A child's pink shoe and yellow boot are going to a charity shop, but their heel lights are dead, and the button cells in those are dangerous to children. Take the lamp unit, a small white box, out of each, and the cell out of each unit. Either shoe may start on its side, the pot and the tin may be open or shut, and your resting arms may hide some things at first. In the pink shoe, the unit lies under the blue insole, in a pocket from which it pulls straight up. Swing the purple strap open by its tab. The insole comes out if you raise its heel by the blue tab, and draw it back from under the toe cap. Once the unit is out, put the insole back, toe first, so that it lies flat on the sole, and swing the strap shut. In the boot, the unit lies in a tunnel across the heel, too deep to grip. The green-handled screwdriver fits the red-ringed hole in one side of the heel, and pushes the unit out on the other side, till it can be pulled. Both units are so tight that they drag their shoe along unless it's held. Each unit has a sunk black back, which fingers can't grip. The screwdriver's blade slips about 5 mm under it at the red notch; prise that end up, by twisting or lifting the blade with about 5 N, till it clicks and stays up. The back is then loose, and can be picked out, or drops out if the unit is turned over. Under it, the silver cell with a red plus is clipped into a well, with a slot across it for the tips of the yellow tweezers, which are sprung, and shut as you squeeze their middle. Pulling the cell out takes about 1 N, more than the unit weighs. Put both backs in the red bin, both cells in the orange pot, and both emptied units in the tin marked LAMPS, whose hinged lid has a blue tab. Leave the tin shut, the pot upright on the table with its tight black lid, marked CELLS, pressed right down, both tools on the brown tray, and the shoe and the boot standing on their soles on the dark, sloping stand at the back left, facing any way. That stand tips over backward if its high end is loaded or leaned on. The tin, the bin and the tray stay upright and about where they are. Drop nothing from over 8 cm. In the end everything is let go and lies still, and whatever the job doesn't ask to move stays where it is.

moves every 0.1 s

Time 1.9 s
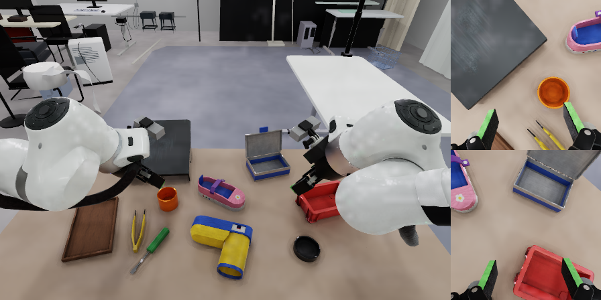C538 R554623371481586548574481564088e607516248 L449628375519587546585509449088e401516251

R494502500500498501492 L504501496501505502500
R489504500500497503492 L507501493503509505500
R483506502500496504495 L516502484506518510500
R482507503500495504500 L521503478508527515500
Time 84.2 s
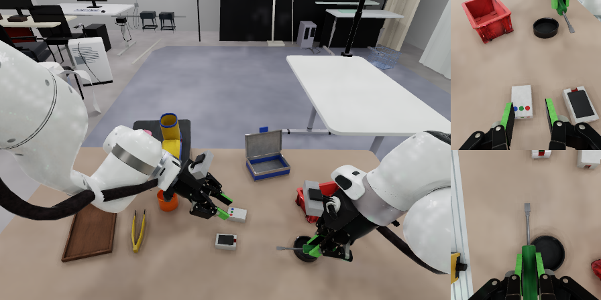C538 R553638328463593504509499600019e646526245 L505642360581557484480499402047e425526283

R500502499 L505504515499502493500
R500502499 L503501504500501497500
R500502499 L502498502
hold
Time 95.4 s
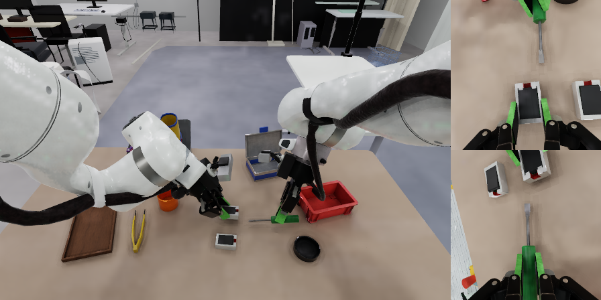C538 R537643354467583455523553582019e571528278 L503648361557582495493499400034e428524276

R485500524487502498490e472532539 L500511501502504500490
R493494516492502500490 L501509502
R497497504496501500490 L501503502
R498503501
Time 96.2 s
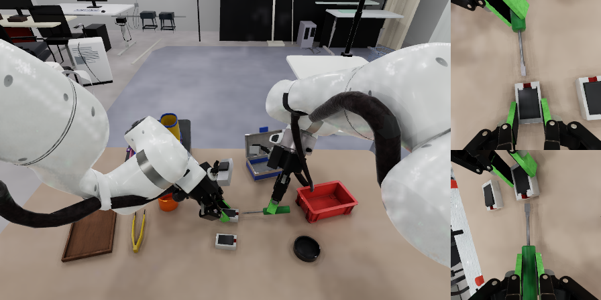C538 R534642359466578447524561575019e564537288 L503650362557582495491500400034e430526278

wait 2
R496501499
R493501498
R491502499
R492502501
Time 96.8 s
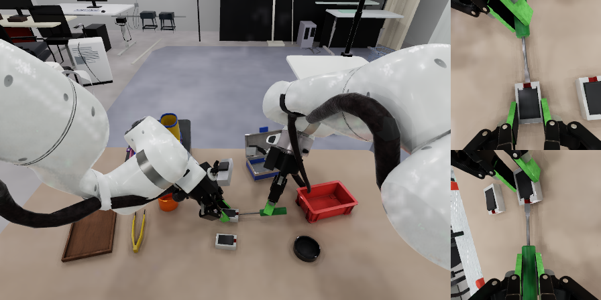C538 R531643358466578447524561575019e564536287 L503650362557582495491500400034e430526278

R496503502506499500490
R499504502512497501490
R501506498522495502490
R502507498528494503490
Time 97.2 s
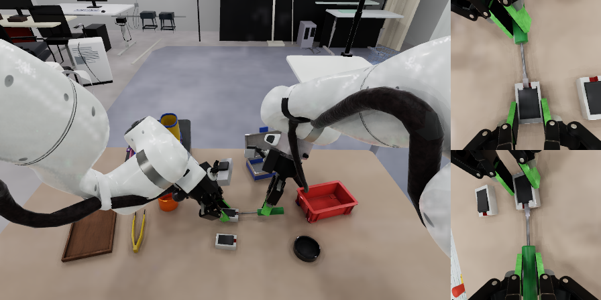C538 R530645360467587465518543589019e569530280 L503650362557582495491500400034e430526278

R503508497531495504490
R504508498530495504490e565469481
R503506498524496503490e562479496
R503504498518497502490
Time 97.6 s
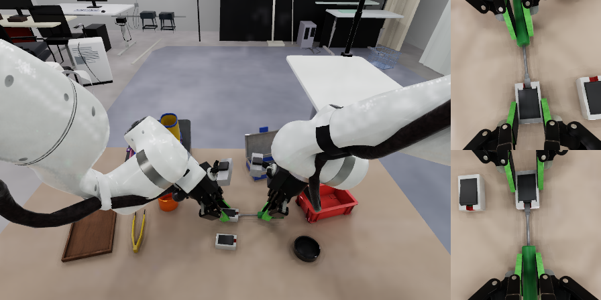C538 R530647359463593499510505599019e589519272 L503650362557582495491500400034e430526278

R500502500509498500490
R496501500503499499490
R494500500
R494501500
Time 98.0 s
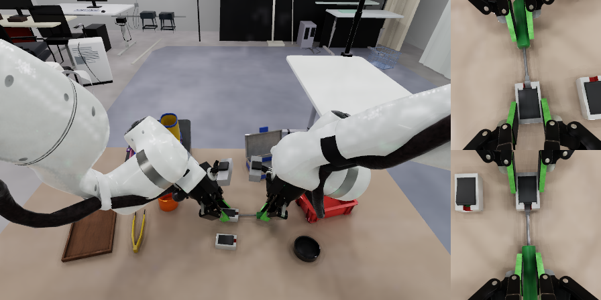C538 R529648359464593504509500600019e592519272 L503650362557582495491500400034e430526278

R497500500497500500490
R499499499493501499490
R500497499485502498490
R499495500478503497490
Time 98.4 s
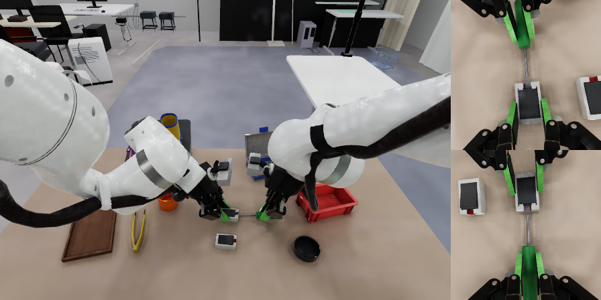C538 R529647359465593491513515598019e584521272 L503650362557582495491500400034e430526278

R497494501473503497490
R496494501471505496490
R497494500471506496490
R497494501471506497490e478533545
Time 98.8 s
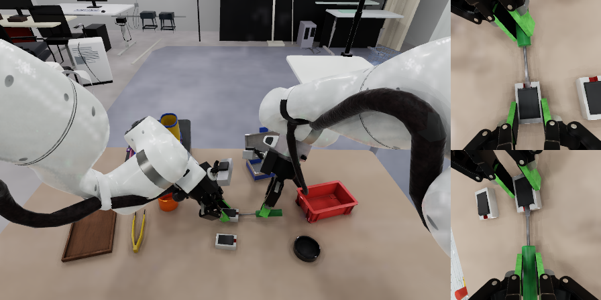C538 R529644359467583456523553582019e566533283 L503650362557582495491500400034e430526278

R497494501473506497490e488532545
R497495502475507497490
R496496502483504497490
R496498502490502499490
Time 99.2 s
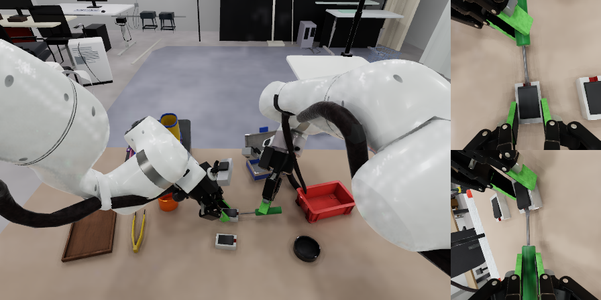C538 R528643359465567435531574560019e562544297 L503650362557582495491500400034e430526278

R499499501500500500490
R501501500508498501490
R503502499515496501490
R503503498518494501490
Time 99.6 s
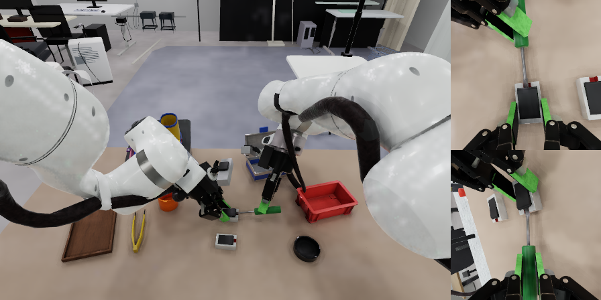C538 R528643360466575443526566571019e564540293 L503650362557582495491500400034e430526278

R508502497513496501490
R513501497507498501490e514484488
R516499500501500500490e511493500
R514497499497501499490
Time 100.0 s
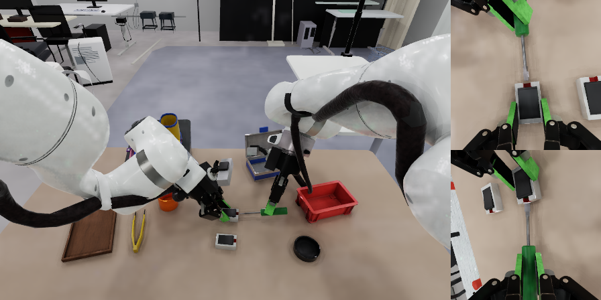C538 R532643359466580450524559577019e567534288 L503650362557582495491500400034e430526278

R507498499497500499490
R502501500
hold
hold
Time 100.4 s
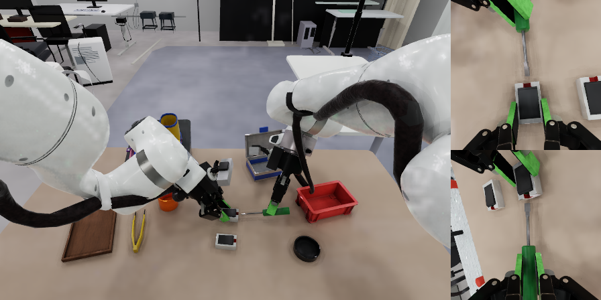C538 R533643358467578448525561575019e568534288 L503650362557582495491500400034e430526278

hold
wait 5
L500500499500500500514
L500500499500500500513
L500500499500500500513
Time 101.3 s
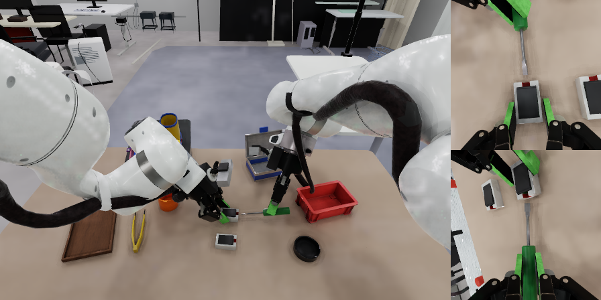C538 R534643358467578448525561575019e568534289 L503651361557582494491500400043e430526278

L501498500500500500506
R504495500 L499488501
R508491500 L495482500
R494483498502503499490 L482479501498496502500
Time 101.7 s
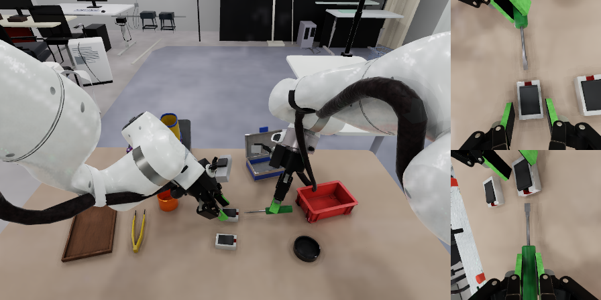C538 R535640359467579448526561575019e569533287 L501647362557582495492499400047e426524276

R478480496505505498490 L473480502496492504500
R457477493508506496490 L459479504494488506500
R449477492509508495490 L451477505492485507500
R444479492510509495490 L445479505491484508500
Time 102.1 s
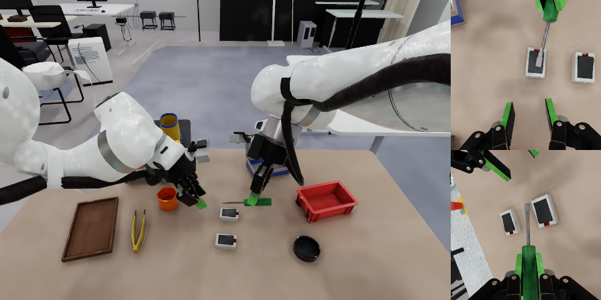C538 R516630357467586461536550578019e572527278 L483638365550587498513490401047e412520272

R444482492510509496490e512488481 L445481505491483508500
R444488493510510496490e506493486 L446484506492483509500
R444491494510510496490 L445486505493482509500
R442496493511510497490 L445489505493482508500
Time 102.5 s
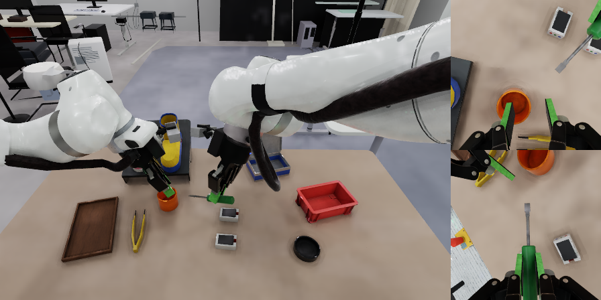C538 R492624354468592479550536579019e572525271 L460631369540592500541482411047e399518268

R439499493511510497490 L444492506494482508500
R441501495511511497490 L445493506494481508500
R442500495510511498490 L445493506495481508500
R441501495511510499490e473516490 L445493506495481507500
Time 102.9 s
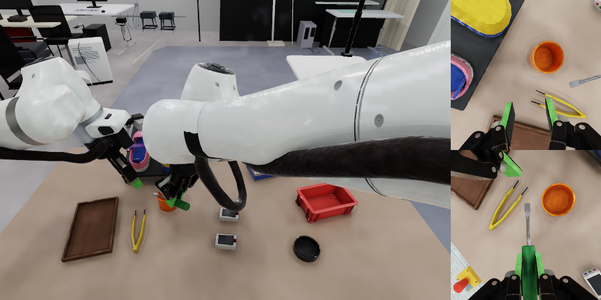C538 R466625351469595499563521575019e561531265 L436629372529596503567482428047e392518263

R441502495511510499490e472519491 L444493507496480507500
R441505496510511499490 L445493507496480507500
R441508495510510500490 L446493506497480508500
R441514495511510500490 L445493506497480508500
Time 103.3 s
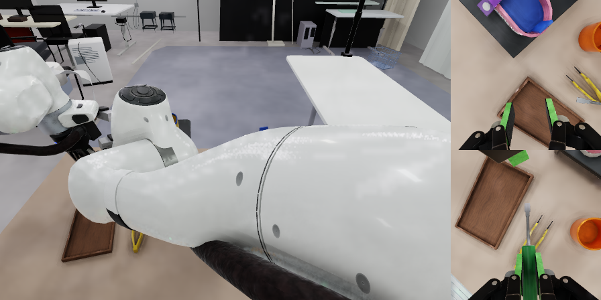C538 R441628349471594518574510567019e547543260 L412626376517598505588487454047e390518261

R443518495511510501490 L445493507498480507500
R445524496510510501490 L444494508499480506500
R446527497510509502490 L444495508499480507500
R453527498509508502490e476550508 L449495507500481507500
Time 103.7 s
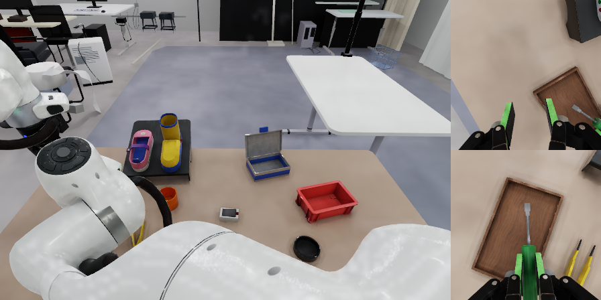C538 R418640346474590535582502557019e533563258 L388624380506599508598495483047e390518261

R459524499507507502490e482547514 L452494507500482506500
R474517501504504501490 L466495505500488504500
R483515500502502501490 L478497503500493503500
R494510500 L494499501500496501500
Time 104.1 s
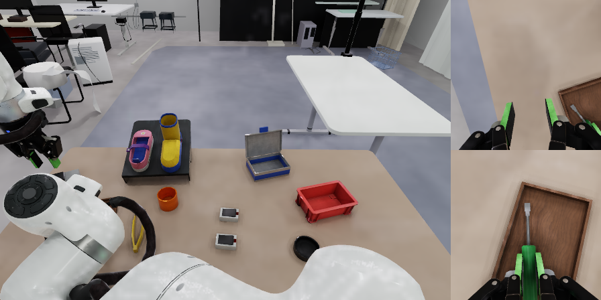C538 R408648346475588541585499552019e528577262 L376622382500600509600500499047e391518263

R497506500 L497500500
R499502500
hold
R500502500500500500514
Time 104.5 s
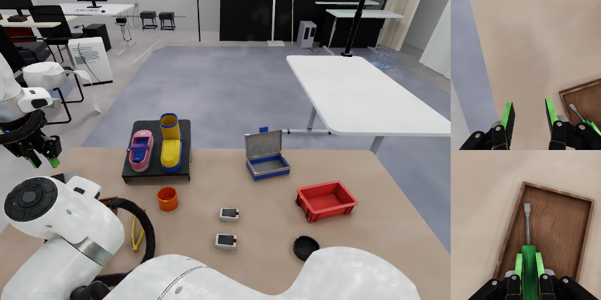C538 R408649346475587542585500552019e528578262 L375622382499600509600501500047e391518263

R500502500500500500511
R500502500500500500511
hold
hold
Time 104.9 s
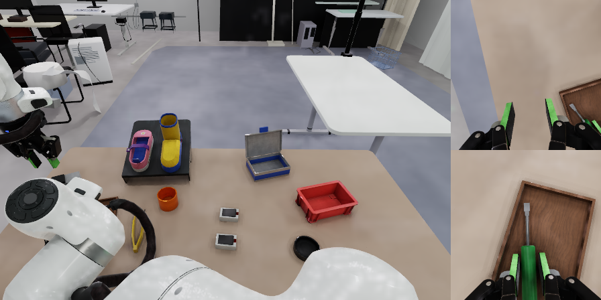C538 R408650346475587542585499552030e528578262 L375622382500600509600500500047e391518263

hold
hold
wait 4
R501492499
R501484498
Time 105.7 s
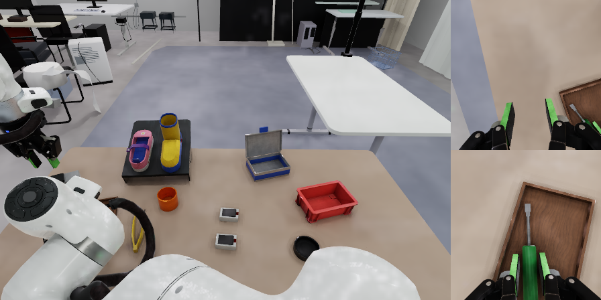C538 R408648346474587542585500552030e528577261 L375622382500600509600500500047e391518263

R505475498
R509473498500499498500
R524482498499495495500
R536490498498492493500
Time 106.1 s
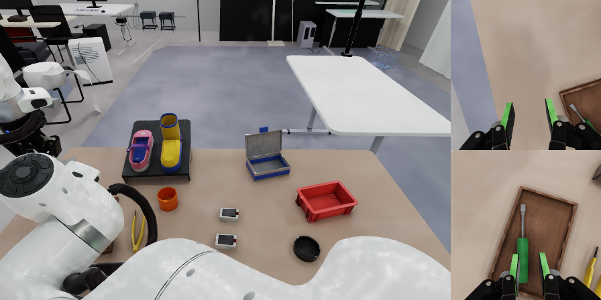C538 R414639345477589539582497557030e531567259 L375622382500600509600500500047e391518263

R551497498497489492500
R556498497497486491500
R560500497496486491500
R558499497496486491500
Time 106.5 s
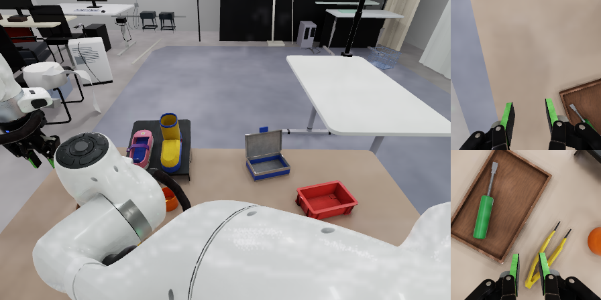C538 R437638344482594529568490573030e542549255 L375622382500600509600500500047e391518263

R558500497496485491500e534459508
R558500497496485492500e536462511
R558499498495486493500
R558500499495486493500
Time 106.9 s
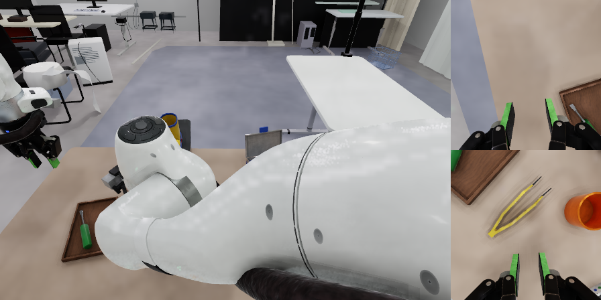C538 R462638342488598519549489587030e556534259 L375622382500600509600500500047e391518263

R557502498495485493500
R558503497495485493500
R559505498494485494500
R558507498494485494500e536483515
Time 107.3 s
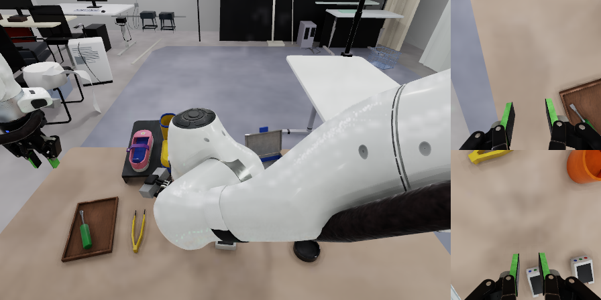C538 R487640341495600508526493596030e570525263 L375622382500600509600500500047e391518263

R554510499494486495500
R549511499495488496500
R533509499496492497500
R521505500498495498500
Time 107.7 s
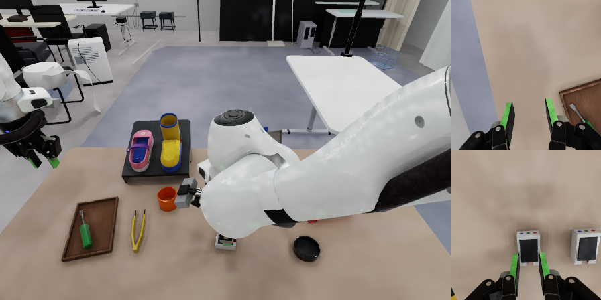C538 R504644340500600500510500599030e580521267 L375622382500600509600500500047e391518263

R507501501
R503500501
R501500501
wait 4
R502504501
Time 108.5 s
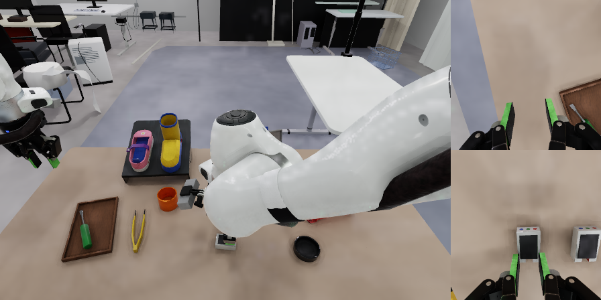C538 R505644340500600500509500600030e580521267 L375622382500600509600500500047e391518263

R502508501
R501511501
R499510502
R499505501
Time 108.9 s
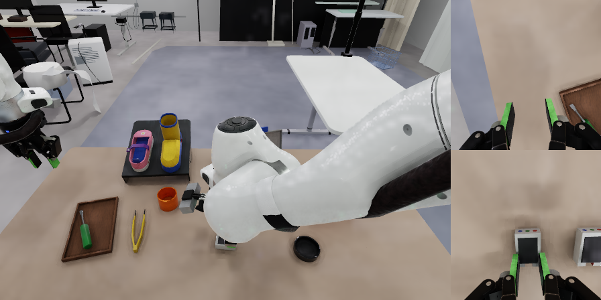C538 R506647340500600500509500600030e578522267 L375622382500600509600500500047e391518263

hold
R499502500500501500470
R499502500499501500470
R500502500500500500473
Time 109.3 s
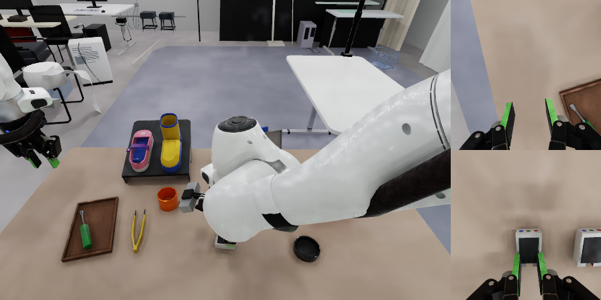C538 R506647340500600500510500600025e578522267 L375622382500600509600500500047e391518263

R500502500500500500475
R500501500500500497475
R500500500499500494475
R500499500499500491490
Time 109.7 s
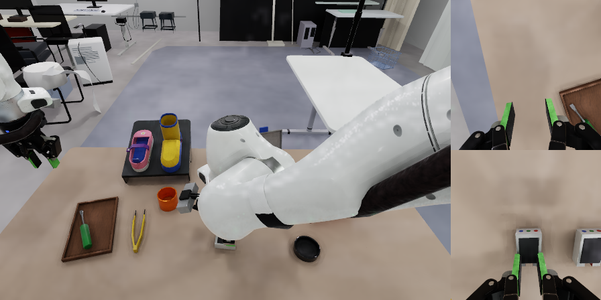C538 R506647340505600499509500600025e576523267 L375622382500600509600500500047e391518263

R501499500499501490490
R504496499500501494490
R506493499
R511486499
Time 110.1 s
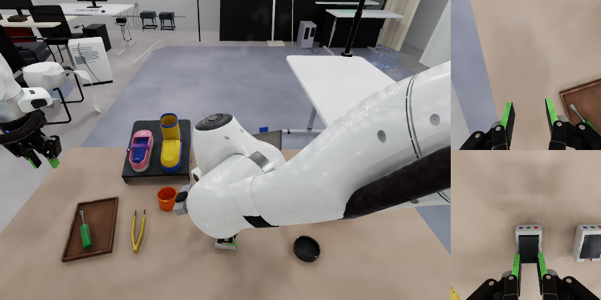C538 R507645340512599499509500600025e574523266 L375622382500600509600500500047e391518263

R512478499
R514481498
R515488498
R509496499
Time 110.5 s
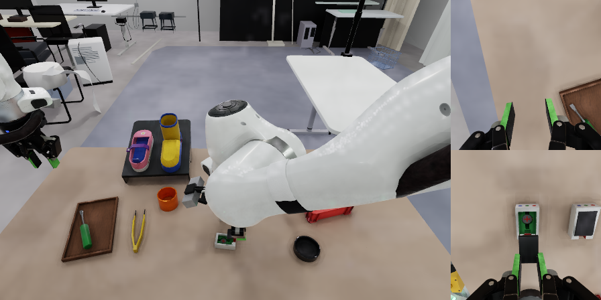C538 R513640340512599499509500600025e583520267 L375622382500600509600500500047e391518263

R502498499
R498498500
hold
R500498501
hold
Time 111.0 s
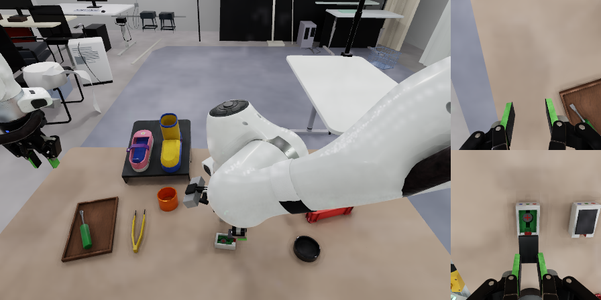C538 R513639340512599499509500600025e584520267 L375622382500600509600500500047e391518263

hold
hold
hold
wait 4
R508497504 L506501497501498501495
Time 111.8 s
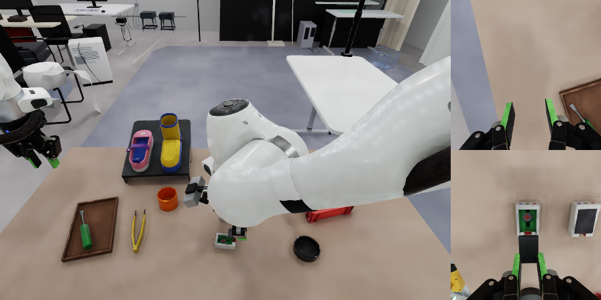C538 R513639340512599499510500600025e585520268 L375622382499600509600501501046e391518262

R516494508500502501490 L511502495502496502495
R535489517500505502490 L525505488506490504500
R549486524501507503490 L533508483509485505500
R559489528501508504490 L541510479511483506500
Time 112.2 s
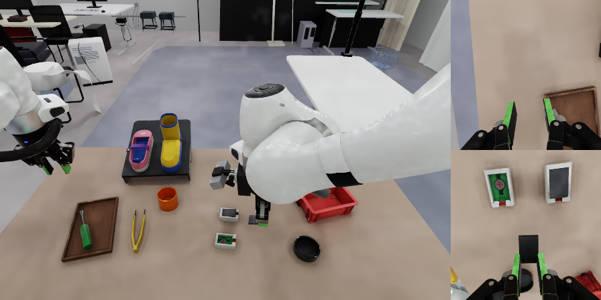C538 R529634348509600499518500598025e598518271 L387625377492598517598504518041e389518254

R560493528501508504490 L541510479512482506500
R560499529501508503490 L542510480513483505500
R559500530502508503490 L543511479514484504500
R558501529502507504490 L542512478514489503500
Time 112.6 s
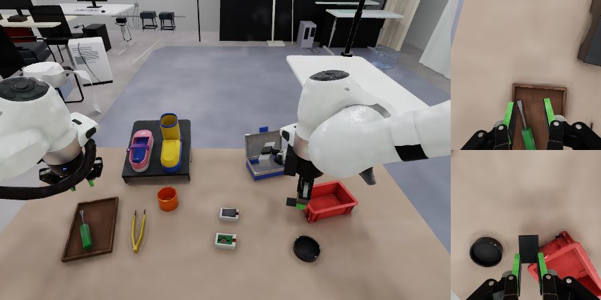C538 R556633360504600499531499595025e616518272 L406629368481593532591504542041e392517244

R557502529501507504490e516501494 L544513479515493503500
R544504522500506503490e502499496 L544515479515499503500
R529505517500504502490 L543516480515504503500
R511519508 L540516482514510503500
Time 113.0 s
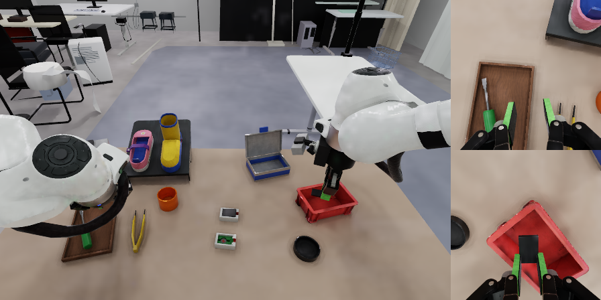C538 R573635368500600499538501592025e618518271 L426636359479584551592498540041e399518240

R505532505 L537516483513515504500
R499534502 L533516485512514505500
R497526503 L531515486511513505500
R498510502501500501514 L523510492508509504500
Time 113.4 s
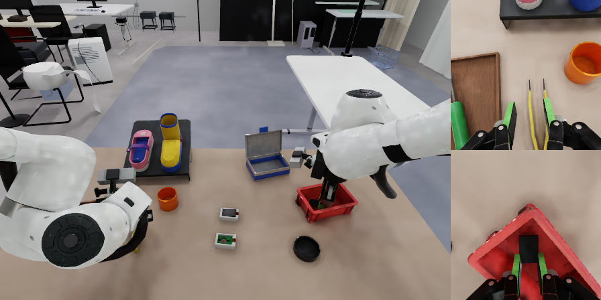C538 R574647369501600499538500592025e607518274 L440642352487573567598500520041e406518239

R501503502501500500509 L512506496505505502500
R500499501500500501509 L503502500502502501500
hold
hold
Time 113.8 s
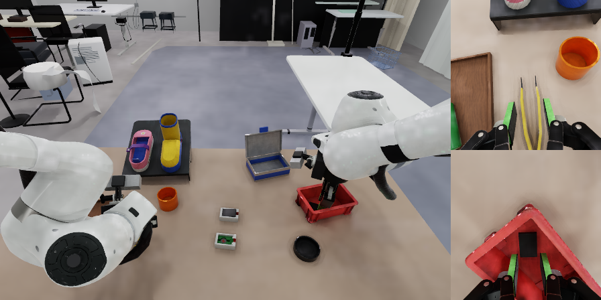C538 R574647369500600499538501592034e606518274 L442643352488571569599500517041e407517241

hold
hold
hold
hold
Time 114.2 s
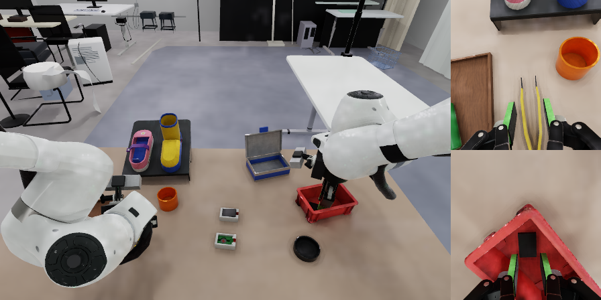C538 R574647369500600500538501592034e607518274 L442643352488571569599501517041e407517241

R500492500 L499505502
R500484500 L499510504
R498472499 L500514503
R496468498 L501513502
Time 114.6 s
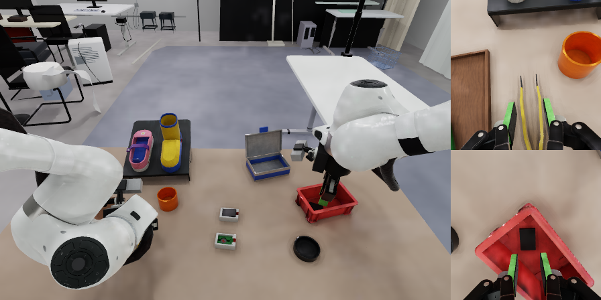C538 R573639369499600499538501592034e613518273 L441648353488571569599501517041e408517246

R477478496500497499500 L501508501
R461490494500495499500 L501506501
R444499493501493499500 L501503501
R439498495501493500500
